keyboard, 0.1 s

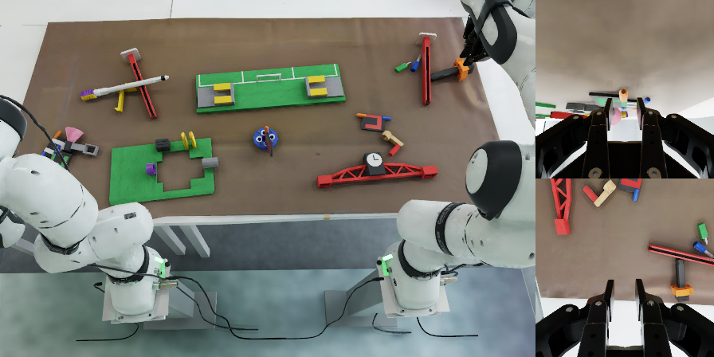R 513 771 699, 0 100 0, -8 0 100, 24. L -714 1059 494, 18 57 80, -97 -1 22, 33. Camera 1089, -1 91 42, 100 1 0

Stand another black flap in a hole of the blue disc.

L> f2 w3
